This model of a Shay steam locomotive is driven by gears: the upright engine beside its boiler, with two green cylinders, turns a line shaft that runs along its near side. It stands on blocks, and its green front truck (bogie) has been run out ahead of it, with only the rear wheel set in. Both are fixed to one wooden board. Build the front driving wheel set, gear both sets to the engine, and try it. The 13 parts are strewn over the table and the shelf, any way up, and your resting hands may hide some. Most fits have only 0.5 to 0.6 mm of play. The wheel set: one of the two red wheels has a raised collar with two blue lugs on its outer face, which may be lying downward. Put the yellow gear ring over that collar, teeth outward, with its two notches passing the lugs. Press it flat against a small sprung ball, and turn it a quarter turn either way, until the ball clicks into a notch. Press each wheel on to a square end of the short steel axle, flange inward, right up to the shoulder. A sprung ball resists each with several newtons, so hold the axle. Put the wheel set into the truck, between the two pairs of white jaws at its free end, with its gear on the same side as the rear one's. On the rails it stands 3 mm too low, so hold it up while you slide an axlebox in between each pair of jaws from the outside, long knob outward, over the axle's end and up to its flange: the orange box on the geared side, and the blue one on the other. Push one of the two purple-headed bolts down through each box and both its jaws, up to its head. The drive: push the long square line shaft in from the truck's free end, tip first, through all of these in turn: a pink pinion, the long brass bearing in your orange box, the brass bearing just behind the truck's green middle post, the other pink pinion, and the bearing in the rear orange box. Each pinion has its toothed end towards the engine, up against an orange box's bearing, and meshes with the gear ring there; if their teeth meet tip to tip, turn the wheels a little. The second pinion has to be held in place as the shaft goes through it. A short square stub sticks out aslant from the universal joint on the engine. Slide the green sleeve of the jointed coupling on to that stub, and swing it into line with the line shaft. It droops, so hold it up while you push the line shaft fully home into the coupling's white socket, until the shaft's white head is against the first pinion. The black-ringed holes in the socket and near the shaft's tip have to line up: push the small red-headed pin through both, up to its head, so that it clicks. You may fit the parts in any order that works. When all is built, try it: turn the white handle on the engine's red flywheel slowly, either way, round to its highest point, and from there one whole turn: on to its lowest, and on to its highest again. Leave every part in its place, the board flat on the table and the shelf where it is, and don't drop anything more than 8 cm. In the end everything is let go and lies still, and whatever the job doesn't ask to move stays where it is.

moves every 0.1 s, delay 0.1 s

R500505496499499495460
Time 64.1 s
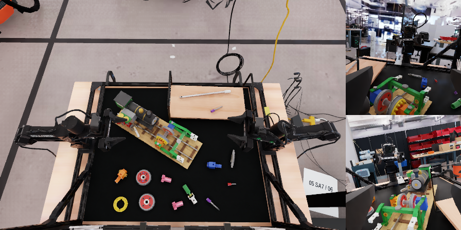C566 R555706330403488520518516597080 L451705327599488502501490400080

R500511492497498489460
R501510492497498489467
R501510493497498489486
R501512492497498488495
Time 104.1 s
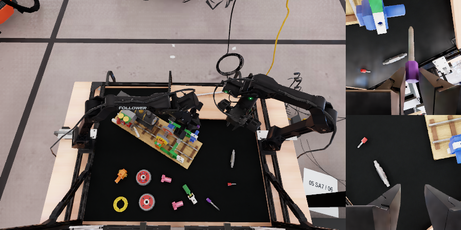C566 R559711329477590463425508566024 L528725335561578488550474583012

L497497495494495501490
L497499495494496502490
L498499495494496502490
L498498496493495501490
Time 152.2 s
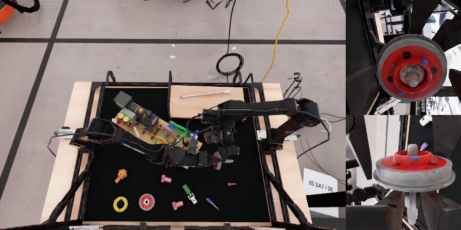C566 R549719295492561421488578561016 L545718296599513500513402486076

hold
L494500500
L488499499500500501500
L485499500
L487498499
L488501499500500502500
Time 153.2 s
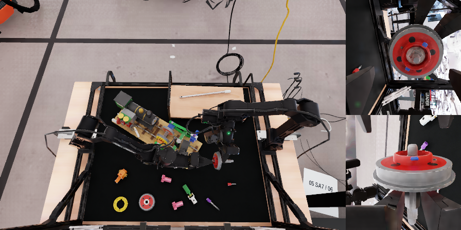C566 R549719295492561421488578561016 L534719294598520500519403486076

L486502496500501505500
L491502498500500504500
L491503496501500504504
L489504494501500506500
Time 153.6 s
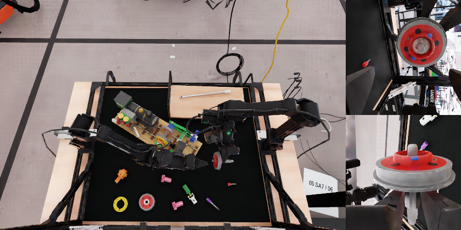C566 R549719295492561421488578561016 L530720293597525500525404486077

L488505493500501508500
L488507493500501508500
L488505493500500507500
L492503495500500505500
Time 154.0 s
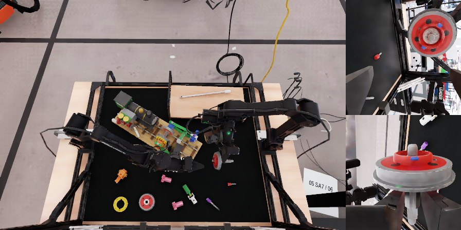C566 R549719295492561421488578561016 L525722290594535499535408485079

L492503495500500505500
L490503494500501506500
L488504492500501508500
L488506493501500508500
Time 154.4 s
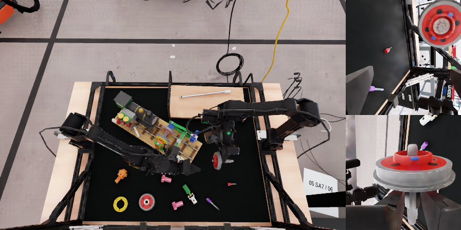C566 R549719295492561421488578561016 L521724287590544499543411484079

L488505492501500508500
L492503495500501505500
L493503496500500505500
L491504495500500506500
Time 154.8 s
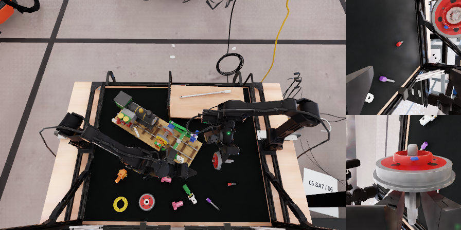C566 R549719295492561421488578561016 L517725285586551499550415483079

L488505492500501507500
L487504493500501508500
L488504493500500508500
L492502495500500505500
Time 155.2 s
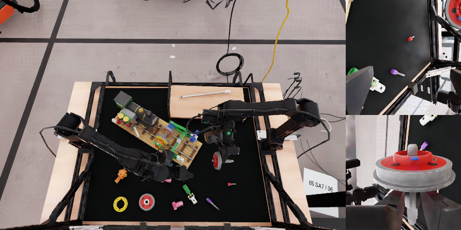C566 R549719295492561421488578561016 L512728282580560499559421482079

L492504495500500505500
L491504495500500506500
L488505492500501507500
L488504493500501507500
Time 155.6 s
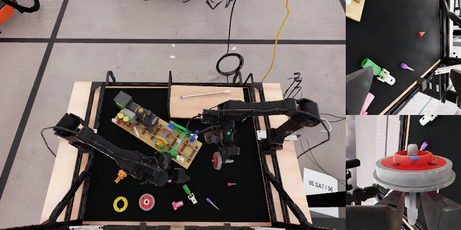C566 R549719295492561421488578561016 L508729280575566499565426482079

L488504492500501508500
L492503496500500505500
L492503496500500505500
L490504494500500506500
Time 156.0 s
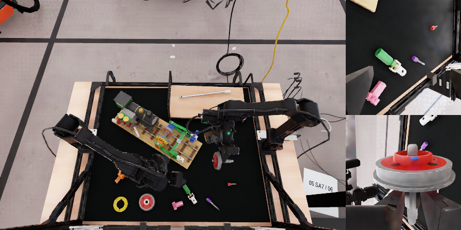C566 R549719295492561421488578561016 L504730278569573499571432482079

L488505492500500508500
L488506493500501508500
L488505493501501508500
L492503495501500505500
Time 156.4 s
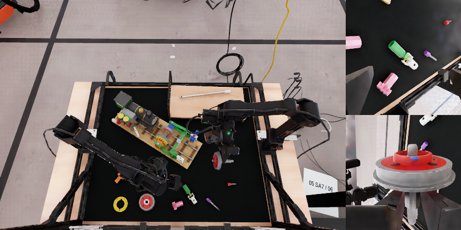C566 R549719295492561421488578561016 L499732275561579498577440481079

L492503495500500505500
L490505494500500506500
L488505493500501508500
L488505493500501508500
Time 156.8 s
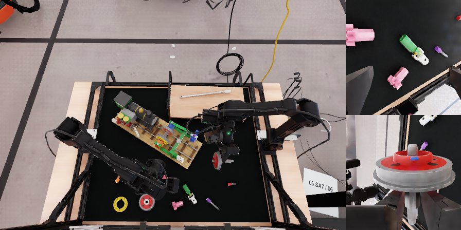C566 R549719295492561421488578561016 L495734273555584499582446480079

L488505493500500508500
L492504495500500505500
L493503495500500505500
L490504493500501506500
